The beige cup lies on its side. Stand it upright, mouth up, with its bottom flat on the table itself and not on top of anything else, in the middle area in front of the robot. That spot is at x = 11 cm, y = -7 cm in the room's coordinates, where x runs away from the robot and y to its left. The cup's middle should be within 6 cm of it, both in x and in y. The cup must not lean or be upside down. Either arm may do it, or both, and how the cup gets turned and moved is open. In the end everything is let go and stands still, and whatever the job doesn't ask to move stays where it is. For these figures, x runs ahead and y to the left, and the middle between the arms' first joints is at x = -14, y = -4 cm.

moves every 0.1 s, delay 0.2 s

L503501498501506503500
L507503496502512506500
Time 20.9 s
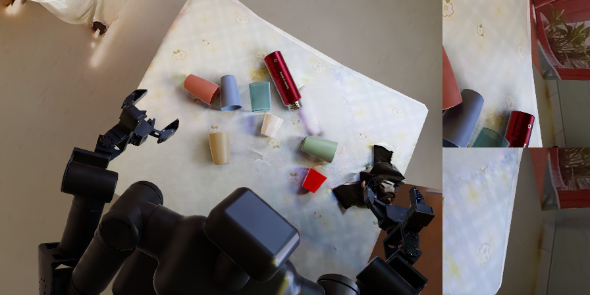C587 R619791246516559579598503479083e563776139 L462788300556557560573501431082e408752182

L509505493502516509500e465476519
L509507492501517510500e463473524
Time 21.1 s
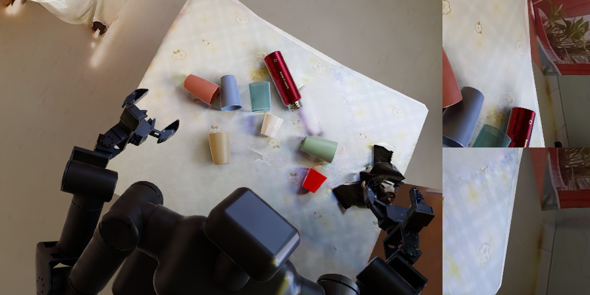C587 R619791246516559579598503479083e563776139 L463788300558558558569504427082e405751183

L509508491501518510500
L509507492501519509500
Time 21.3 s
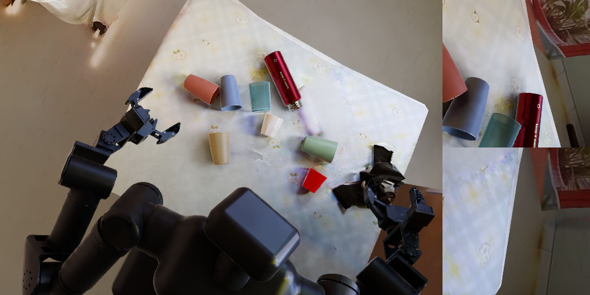C587 R619791246516559579598503479083e563776139 L465788299560560554562508422082e401748186

L509507493501519509500
L509507494501518509500
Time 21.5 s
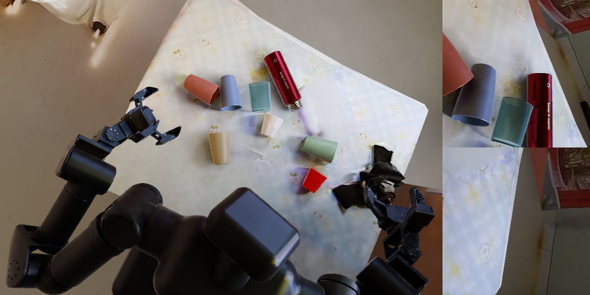C587 R619791246516559579598503479083e563776139 L467790297562564544548513413082e393743193

L510507493501518509500
L510507493501519509500
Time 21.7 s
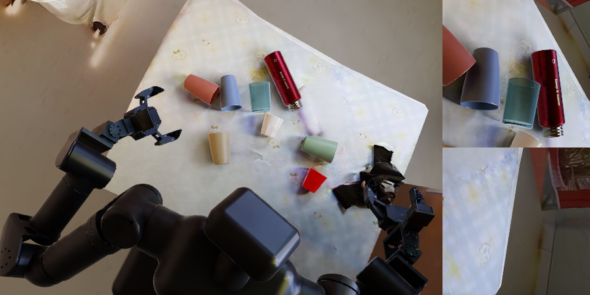C587 R619791246516559579598503479083e563776139 L469791296564567538538516409082e389741197

L510508493500519508500
L510509493500519508500
